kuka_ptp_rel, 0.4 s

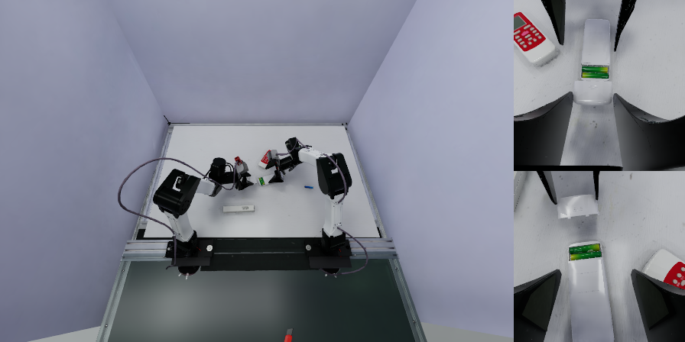R joints 17 123 82 -35 -63 -72, 361 -53 46, -16 88 -44, 99 16 -4, 84. L joints -24 103 37 42 48 18, 322 41 66, 27 -92 -29, -96 -29 1, 48. Camera -171 21 957, 52 -1 -85, -1 -100 1

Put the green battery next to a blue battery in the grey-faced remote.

R: PTP_REL {A1 -0.37, A2 3.19, A3 3.33, A4 -6.52, A5 -0.97, A6 -7.75}
L: GRIP(43.0)
